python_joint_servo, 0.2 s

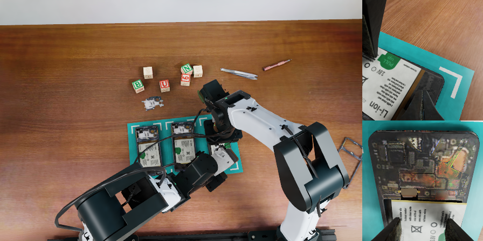R joints 27 112 70 -48 0 21, 304 -93 25, -1 0 -100, 10 -99 0, 40. L joints -57 110 33 40 -1 1, 230 -98 24, 44 -67 -60, -83 -55 0, 0. Camera 37 46 907, 35 -3 -94, -3 -100 1
right.servo_j([0.463, 1.958, 1.230, -0.845, 0.004, 0.373])
right.gripper.move(0.040)
left.servo_j([-0.995, 1.912, 0.574, 0.695, -0.009, 0.013])
left.gripper.move(0.000)

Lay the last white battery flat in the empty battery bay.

right.servo_j([0.464, 1.948, 1.245, -0.850, 0.005, 0.374])
right.gripper.move(0.078)
